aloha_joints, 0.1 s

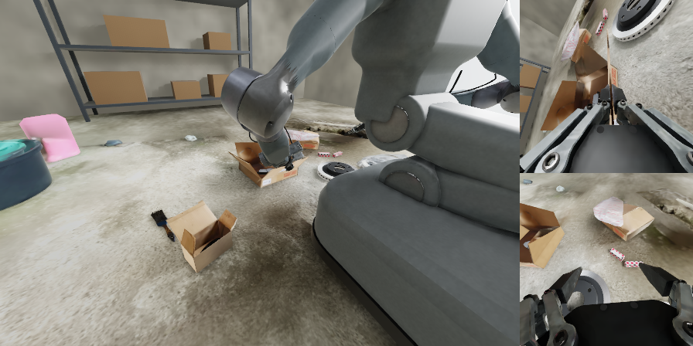R joints -95 56 40 105 24 -21 -15, 410 -350 220, 76 18 -62, 26 -97 3, 101. L joints 74 -40 10 -95 28 -10 3, 344 109 142, 55 -64 -53, -74 -8 -67, 5. Camera -368 635 569, 78 -39 -48, -45 -89 0
[1.297, -0.702, 0.180, -1.660, 0.482, -0.170, 0.047, 0.05, -1.662, 0.980, 0.701, 1.839, 0.426, -0.368, -0.267, 1.00]

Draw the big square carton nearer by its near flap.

[1.350, -0.648, 0.180, -1.706, 0.467, -0.196, 0.036, 0.00, -1.662, 0.980, 0.701, 1.839, 0.426, -0.368, -0.267, 1.00]
